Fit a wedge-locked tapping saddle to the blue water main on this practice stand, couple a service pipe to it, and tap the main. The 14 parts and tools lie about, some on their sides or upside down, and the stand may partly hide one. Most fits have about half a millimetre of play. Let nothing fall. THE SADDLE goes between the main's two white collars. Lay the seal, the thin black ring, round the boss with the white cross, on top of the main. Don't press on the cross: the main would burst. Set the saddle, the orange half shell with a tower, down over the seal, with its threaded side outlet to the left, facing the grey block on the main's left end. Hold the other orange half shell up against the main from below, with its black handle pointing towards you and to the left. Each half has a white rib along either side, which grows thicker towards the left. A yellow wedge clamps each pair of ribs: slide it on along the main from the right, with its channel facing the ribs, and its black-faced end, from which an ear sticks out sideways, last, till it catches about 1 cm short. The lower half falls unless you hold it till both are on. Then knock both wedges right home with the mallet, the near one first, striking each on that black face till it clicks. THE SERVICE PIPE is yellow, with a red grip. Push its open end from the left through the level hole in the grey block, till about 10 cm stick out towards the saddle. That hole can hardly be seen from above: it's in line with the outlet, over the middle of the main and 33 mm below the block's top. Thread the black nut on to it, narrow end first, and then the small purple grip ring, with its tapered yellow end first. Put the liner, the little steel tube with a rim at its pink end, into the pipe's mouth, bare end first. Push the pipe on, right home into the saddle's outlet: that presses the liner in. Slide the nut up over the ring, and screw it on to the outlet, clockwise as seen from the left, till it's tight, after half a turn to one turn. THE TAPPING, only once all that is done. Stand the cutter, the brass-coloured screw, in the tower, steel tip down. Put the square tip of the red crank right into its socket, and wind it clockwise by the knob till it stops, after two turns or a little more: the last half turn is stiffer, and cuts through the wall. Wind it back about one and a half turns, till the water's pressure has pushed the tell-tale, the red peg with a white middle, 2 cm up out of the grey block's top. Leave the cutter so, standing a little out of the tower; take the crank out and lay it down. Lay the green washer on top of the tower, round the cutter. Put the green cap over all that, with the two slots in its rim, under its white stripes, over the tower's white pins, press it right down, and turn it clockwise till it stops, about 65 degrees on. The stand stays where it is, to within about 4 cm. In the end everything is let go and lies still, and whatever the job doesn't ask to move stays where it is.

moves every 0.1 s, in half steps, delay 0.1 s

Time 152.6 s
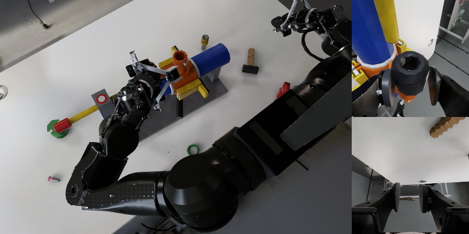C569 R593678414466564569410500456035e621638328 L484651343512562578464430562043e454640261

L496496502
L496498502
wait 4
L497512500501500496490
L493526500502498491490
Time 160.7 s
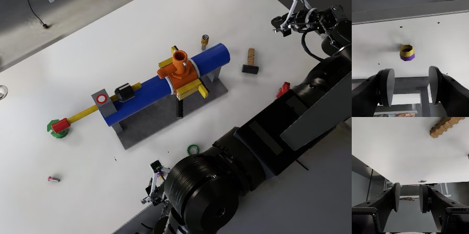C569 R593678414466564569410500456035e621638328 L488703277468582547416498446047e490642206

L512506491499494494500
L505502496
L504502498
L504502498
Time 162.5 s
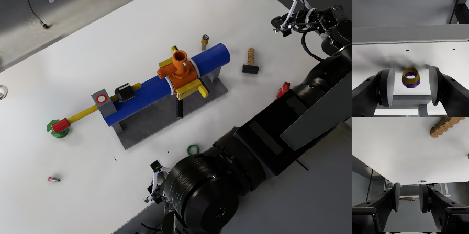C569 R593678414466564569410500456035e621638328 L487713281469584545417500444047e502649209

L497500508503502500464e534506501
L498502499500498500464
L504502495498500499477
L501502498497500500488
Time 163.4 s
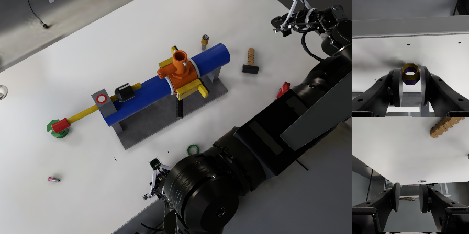C569 R593678414466564569410500456035e621638328 L487713282471584546416501445023e504650209

L491416528508512509490
L488396550513522517490e488498499
L486404579515538523490e476518522
L484416600519548529490
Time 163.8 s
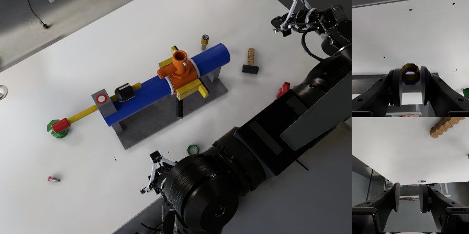C569 R593678414466564569410500456035e621638328 L487697288472580553409496458023e500650211

L481420613521554533490
L479416616521554535490
L481414617520554537490
L482410616522554538490
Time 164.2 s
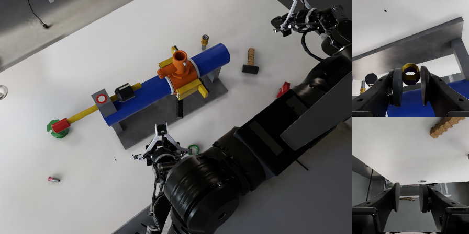C569 R593678414466564569410500456035e621638328 L486684308482571568402480494023e489656222

L484400613520554540490
L488392608520552540490
L487386602519550541490
L486386597516550542490
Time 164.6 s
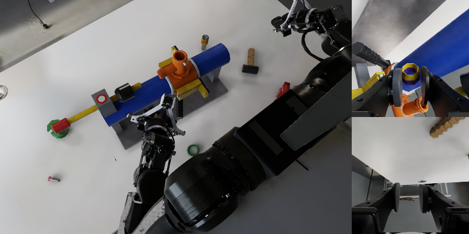C569 R593678414466564569410500456035e621638328 L485668327493563578414457528023e475657241

L477394585514546542490
L464404575511540543490
L467460548505530531490
L475508527501522518490
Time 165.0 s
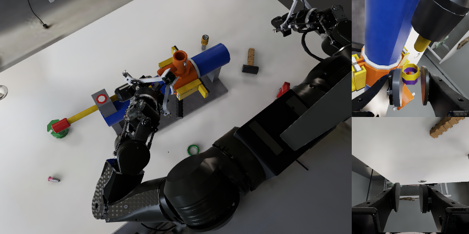C569 R593678414466564569410500456035e621638328 L481653341502558582439436547023e463651255

L487538508500512510490e480476480
L495534504504504505490e482480477
L498518499
L497502500
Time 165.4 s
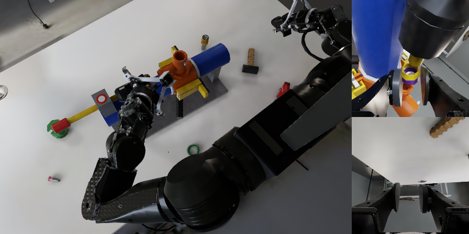C569 R593678414466564569410500456035e621638328 L480660341504559581445434551023e460648254

L498494503
L498494503
L500494503
L500494503
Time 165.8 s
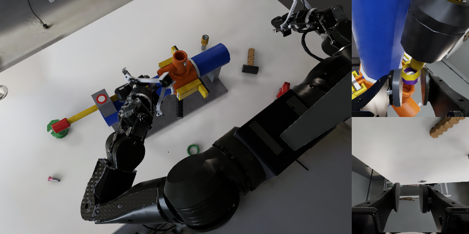C569 R593678414466564569410500456035e621638328 L480660341504559581445434551023e460648253

L500496503
hold
hold
hold
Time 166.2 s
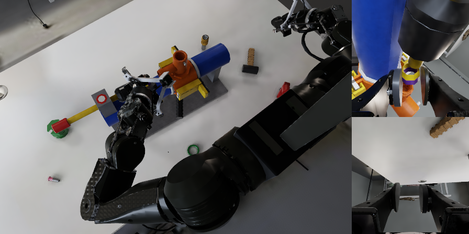C569 R593678414466564569410500456035e621638328 L480660342504558581445433550023e460647253

hold
L490494497501502498490
L482490494502502497490
L479492495
L488498496e484480491
L494500495e483478493
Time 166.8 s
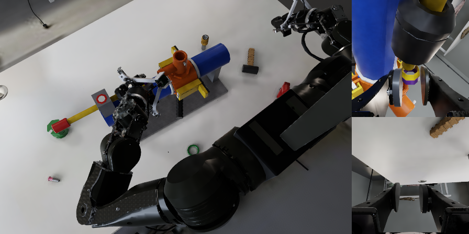C569 R593678414466564569410500456035e621638328 L478658341506556582444433549023e458645251

L490502493
L491504496
L494510495
L495514496
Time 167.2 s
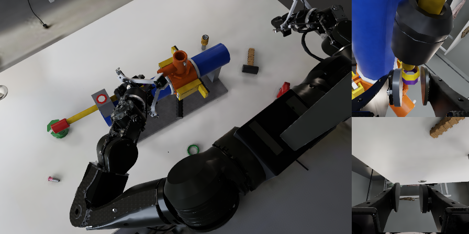C569 R593678414466564569410500456035e621638328 L477658340506556583445433550023e456643250

L497514498498500499490
L501512498496500502490e493492502
L503506500496502509490e490490510
L502500501491502518490
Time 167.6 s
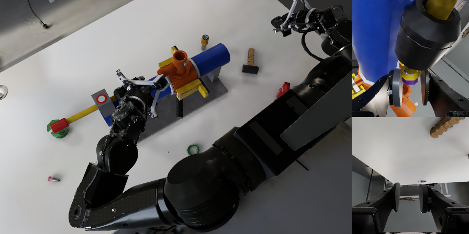C569 R593678414466564569410500456035e621638328 L476660340506557582446433550023e456642250

L499500502487502525490
L503500502487502525490
L502500501488502523490
L500502497489502519490e485480527
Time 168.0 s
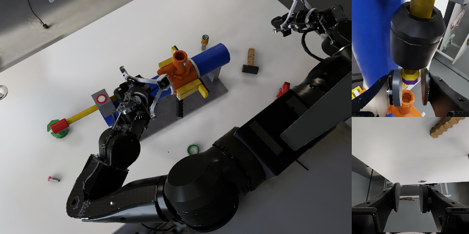C569 R593678414466564569410500456035e621638328 L475661340494565575458430557023e454640255

L497502498491500516490e485474521
L494500495493500510490
L489496494
L492498494
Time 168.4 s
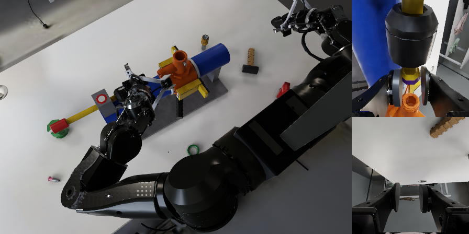C569 R593678414466564569410500456035e621638328 L474661339489568573463429560023e453638258

L495500496
hold
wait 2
L496500495
L490500493
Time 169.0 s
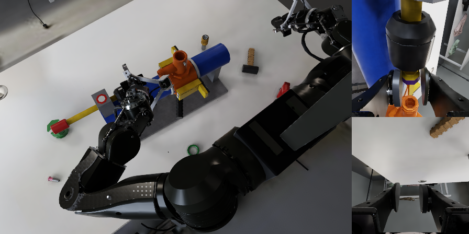C569 R593678414466564569410500456035e621638328 L473661339489568572463430560023e452637257

L487500491
L487498491
L492500494e489480494
Le490480500
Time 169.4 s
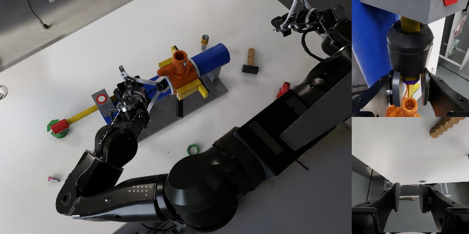C569 R593678414466564569410500456035e621638328 L471661337489568572463430560023e451636255

L498500499500500500514
L498498499500500500514
L501500498500500500510
hold
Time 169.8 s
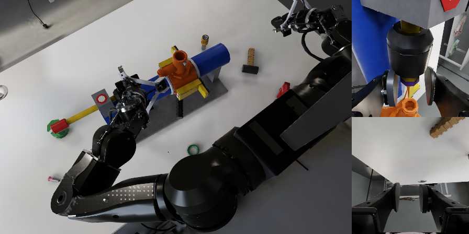C569 R593678414466564569410500456035e621638328 L471661337489568572463430561035e450633255

hold
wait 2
L502482484
L501464468502500504500
L482458437499486494500
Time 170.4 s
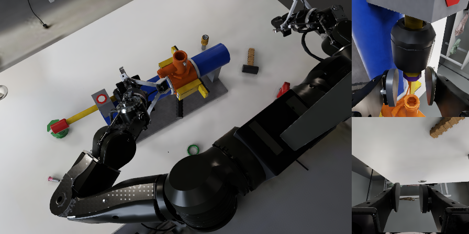C569 R593678414466564569410500456035e621638328 L472658334489568572464430561035e450631251

L465464412494474481500
L441490402489458472500
L425512400485446467500
L422528407487442461500
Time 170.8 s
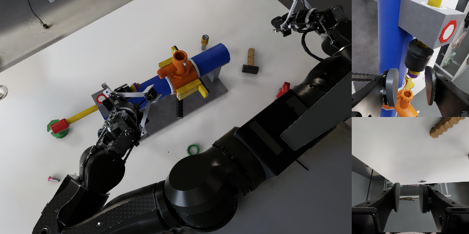C569 R593678414466564569410500456035e621638328 L465655317487574566436443552035e449622237

L420530416491438458500
L445522447492460477500
L475512477494486495500
L497504498
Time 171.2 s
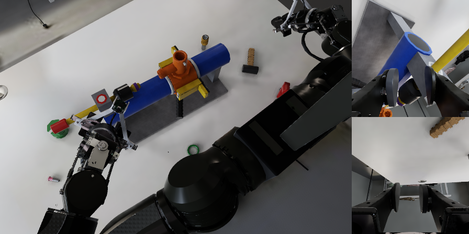C569 R593678414466564569410500456035e621638328 L455658307484579559416458534035e452616225

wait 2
Le510530497
Le518558496
L507510498e524574498
L508516493e527572500
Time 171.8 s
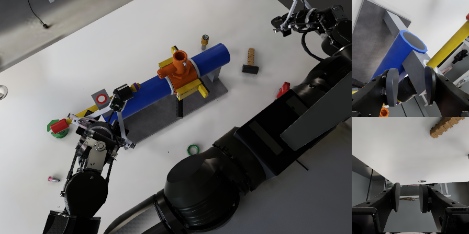C569 R593678414466564569410500456035e621638328 L454656308483578560416457533035e453620225

L506516492
L504518488494500498500
L502512487494500501500
L499504492
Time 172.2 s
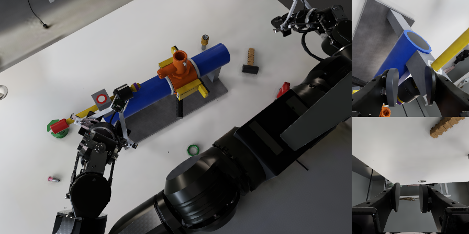C569 R593678414466564569410500456035e621638328 L454658307484579559415459533035e456626226

L500502497
hold
hold
L459514475496476492500
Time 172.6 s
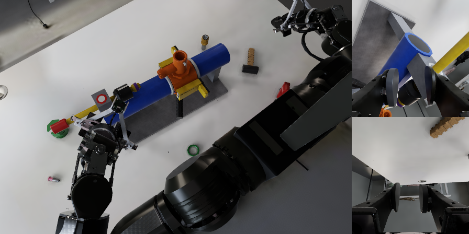C569 R593678414466564569410500456035e621638328 L454659307484579559415459533035e457627224

L417532451493452482500
L392544440493438480500
L395544447497436478500
L402546455502436477500
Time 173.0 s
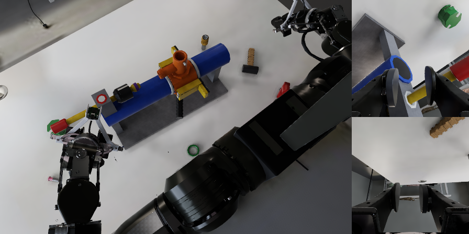C569 R593678414466564569410500456035e621638328 L438666299476583550404473500035e458625221

L401544459504436478500
L408548462504436478500
L414552469505436479500
L420554473505436479500
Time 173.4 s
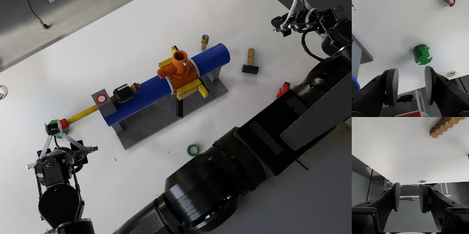C569 R593678414466564569410500456035e621638328 L419676290469587538411487457035e459629223

L426558475504434481500
L434564479503434482500
L441570482501434481500
L453568483501438481500
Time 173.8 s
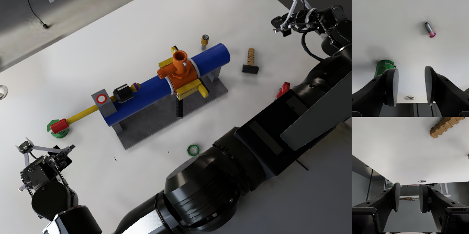C569 R593678414466564569410500456035e621638328 L407687283465590525434496425035e459637231

L460562488502440484500
L468550489501448488500
L475542494503456492500
L480526497502468497500
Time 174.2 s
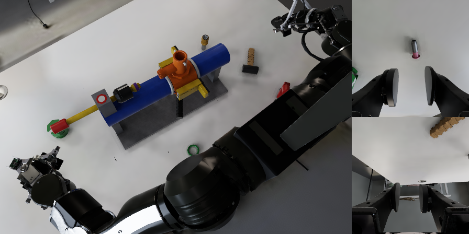C569 R593678414466564569410500456035e621638328 L399701278468594509472500404035e458643242

L484518498501478498500
L486504505502488501500
L494498505
L495494506
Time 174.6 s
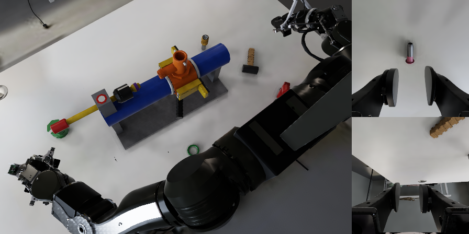C569 R593678414466564569410500456035e621638328 L398703277468595506482500402035e458644247

L496496505
L496496505
L496496505
L498496503
L498498503
